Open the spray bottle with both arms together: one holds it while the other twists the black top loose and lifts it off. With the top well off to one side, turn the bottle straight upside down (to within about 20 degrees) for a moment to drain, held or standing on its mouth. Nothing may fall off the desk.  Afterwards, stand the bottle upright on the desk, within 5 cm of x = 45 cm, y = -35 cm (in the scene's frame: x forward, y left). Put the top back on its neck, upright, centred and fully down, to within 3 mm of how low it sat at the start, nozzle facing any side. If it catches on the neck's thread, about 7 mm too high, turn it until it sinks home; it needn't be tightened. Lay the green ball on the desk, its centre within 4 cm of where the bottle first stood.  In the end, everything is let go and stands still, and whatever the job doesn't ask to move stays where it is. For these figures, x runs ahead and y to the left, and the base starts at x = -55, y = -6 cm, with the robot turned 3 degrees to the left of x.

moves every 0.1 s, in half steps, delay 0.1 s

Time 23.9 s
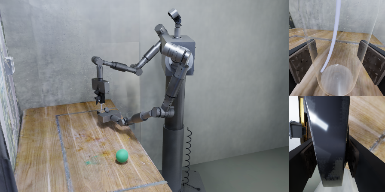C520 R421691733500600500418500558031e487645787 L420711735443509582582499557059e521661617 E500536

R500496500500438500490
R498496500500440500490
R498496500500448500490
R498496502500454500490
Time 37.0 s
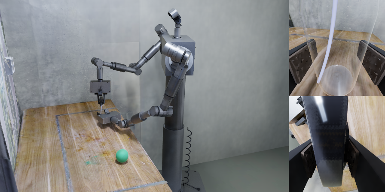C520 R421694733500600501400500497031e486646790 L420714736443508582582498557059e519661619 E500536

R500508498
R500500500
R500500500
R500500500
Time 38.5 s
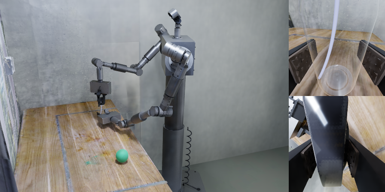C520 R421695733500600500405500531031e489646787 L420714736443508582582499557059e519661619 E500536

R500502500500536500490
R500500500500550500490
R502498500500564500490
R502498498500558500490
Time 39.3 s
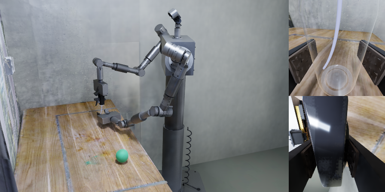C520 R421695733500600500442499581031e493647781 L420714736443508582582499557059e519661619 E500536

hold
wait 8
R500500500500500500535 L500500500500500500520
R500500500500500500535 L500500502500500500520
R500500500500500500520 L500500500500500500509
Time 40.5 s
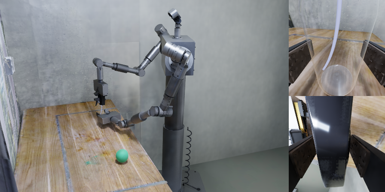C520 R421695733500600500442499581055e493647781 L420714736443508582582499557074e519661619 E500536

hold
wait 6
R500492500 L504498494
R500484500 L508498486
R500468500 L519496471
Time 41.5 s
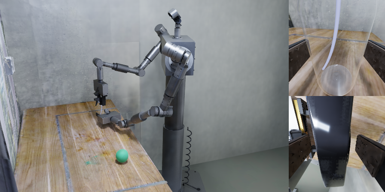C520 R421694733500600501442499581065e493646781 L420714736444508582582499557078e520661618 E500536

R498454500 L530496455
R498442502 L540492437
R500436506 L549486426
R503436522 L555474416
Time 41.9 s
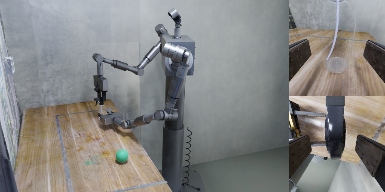C520 R422683734500600501442499581065e490645781 L428710724444507582583500556078e530662604 E500536

R507440536 L559464410
R512448554500500500508 L562464400498496496500
R516452569500500500508 L562468396496494494500
R514460569500500500506 L560478388492490490500
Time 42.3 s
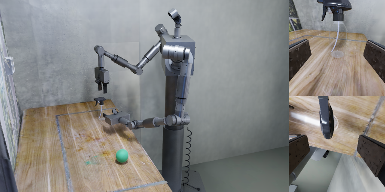C520 R424672742500600501442499581072e488644783 L439703708443509582582499557078e543660588 E500536

R512466562 L558488382490486488500
R509476542 L556498374489482484500
R505486526 L554502372487480482500
R504494512 L554502372487478482500
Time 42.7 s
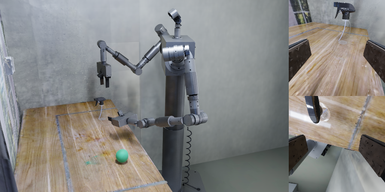C520 R426666753500600500442499581076e488646788 L450699683436520574575495566078e565651573 E500536

R502498504 L556502372487478482500
L556502372487478482500
L556502372487478482500
L556502372487478480500
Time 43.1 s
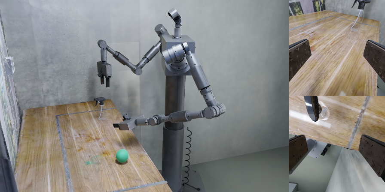C520 R426665754500600500442499581076e488646789 L461699657429535561563493578078e587637567 E500536

L556502372487480480500
L556500374487480482500
L556500374487478482500
L556500374487478482500
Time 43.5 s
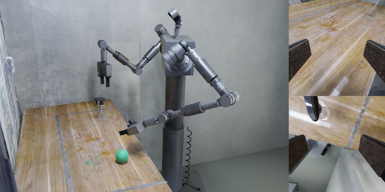C520 R426665754500600500442499581076e488646789 L472699631426550546549494587078e603620564 E500536

L556500372487480482500
L556500374487480482500
L556500376487480482500
L539508399489482484500
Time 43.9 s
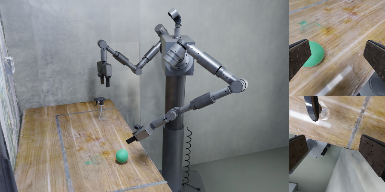C520 R426665754500600500442499581076e488646789 L483699604428563529535496594078e613603564 E500536

L523514421490486488500
L502520454494492494500
L487526480498496496500
L482520495
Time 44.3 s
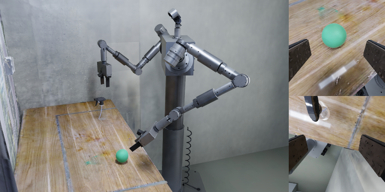C520 R426665754500600500442499581076e487646789 L487702590431570519526500596078e615598564 E500536

L484512501
L492506502
hold
hold
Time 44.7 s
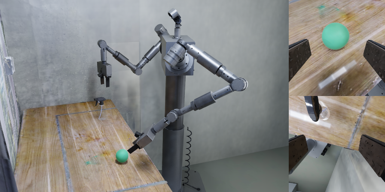C520 R426665754500600500442499581076e487646789 L484704590431570519526500597078e613602563 E500536

hold
L494506500
L490514502
L476526503
L466536503
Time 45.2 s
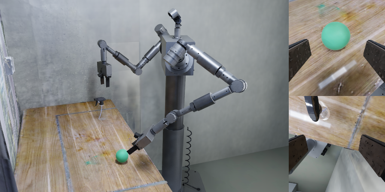C520 R426665754500600500442499581076e487646789 L483706590432571519526500597078e612605563 E500536

L460538507
L458538508
L460534511
L464532511
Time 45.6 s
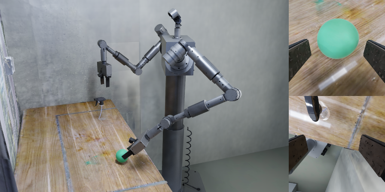C520 R426665754500600500442499581076e487646789 L474715591432571519526500597078e605617563 E500536

L470528509
L474524507
L482516505
L488508504
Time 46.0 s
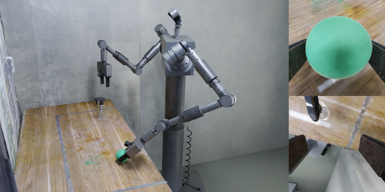C520 R426665754500600500442499581076e487646789 L470720592431570519526499597078e601623564 E500536

L494504502
hold
hold
hold
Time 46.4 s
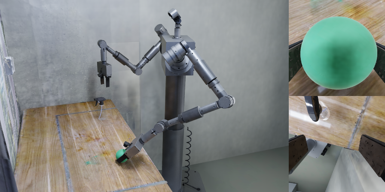C520 R426665754500600500442499581076e487646789 L469721592431570519526499597078e600624564 E500536

L500500500500500500495
L502500500500500500495
L500500500500500500492
L500500500500500500492
L500500500500500500492
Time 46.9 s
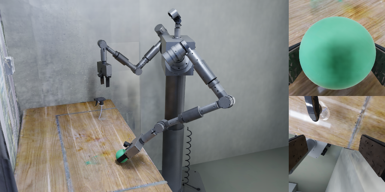C520 R426665754500600500442499581076e487646789 L469721592431570519526499597070e600624564 E500536

L500500500500500500492
L500500500500500500492
L500500500500500500495
L500500500500500500506
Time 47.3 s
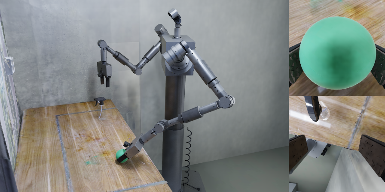C520 R426665754500600500442499581076e487646789 L469721592431570519526499597068e600624564 E500536

L498488506
L498478510
L489464528
L482456545
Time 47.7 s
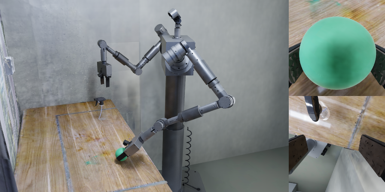C520 R426665754500600500442499581076e487646789 L468718594432571519526500597068e600625565 E500536

L467468577500506500500
L458484601500510500500
L450492616500510502500
L448496620502510502500
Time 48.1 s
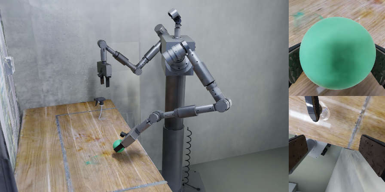C520 R426665754500600500442499581076e487646789 L462713611433571521530500596068e597633571 E500536

L447498624502512500500
L447498622500512500500
L447498620500510502500
L450500616502510502500
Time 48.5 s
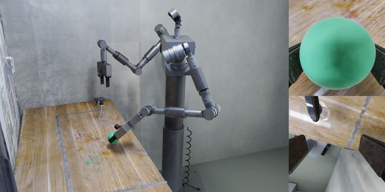C520 R426665754500600500442499581076e487646789 L451713636435571526537499593068e585647581 E500536

L461514593502508502500
L469524571
L482532545
L489532528
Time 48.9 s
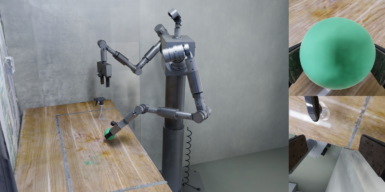C520 R426665754500600500442499581076e487646789 L444717653435570530541499591068e576656591 E500536

L494522512
L498512504
L500504500
hold
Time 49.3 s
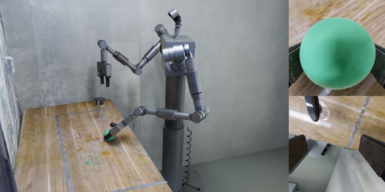C520 R426665754500600500442499581076e487646789 L443721656435570530542499591068e574657594 E500536

hold
hold
L500500500498502498514
L500500500500502498511
hold
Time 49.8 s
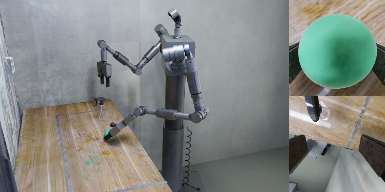C520 R426665754500600500442499581076e487646789 L443721656436571530541499591076e574657594 E500536

hold
hold
hold
L506494498
L510488494
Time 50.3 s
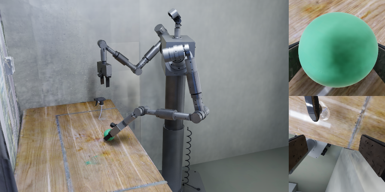C520 R426665754500600500442499581076e487646789 L443721656436571530542498591078e574657593 E500536

L518476489
L531468485
L543454480
L549444478
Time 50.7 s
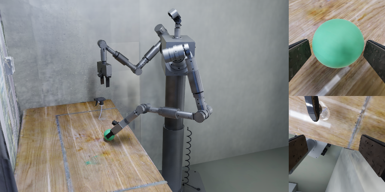C520 R426665754500600500442499581076e487646789 L448715654436570531542499591078e579654591 E500536

L553440474
L555436474
L543452480
L528470487
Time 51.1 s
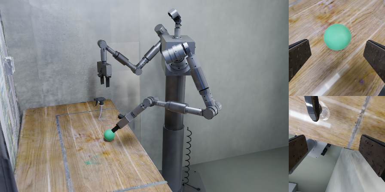C520 R426665754500600500442499581076e487646789 L458702649436570531542498591078e589648586 E500536

L512488494
L504496498
hold
hold
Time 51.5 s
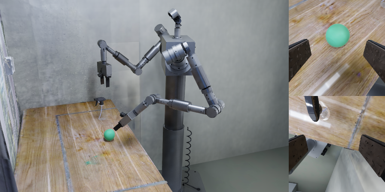C520 R426665754500600500442499581076e487646789 L460699647436570530541498591078e592645585 E500536

hold
hold
hold
hold
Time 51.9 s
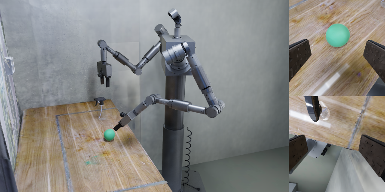C520 R426665754500600500442499581076e487646789 L460699647436570530541499591078e592645585 E500536

hold
hold
hold
hold
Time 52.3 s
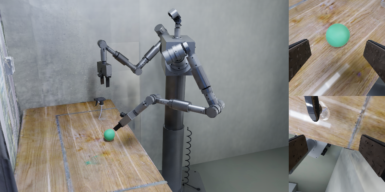C520 R426665754500600500442499581076e487646789 L460699647436570530542499591078e592645585 E500536

hold
hold
hold
hold
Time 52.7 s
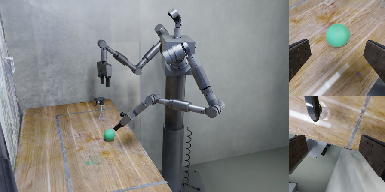C520 R426665754500600500442499581076e487646789 L460699647436570530542499591078e592645585 E500536

done
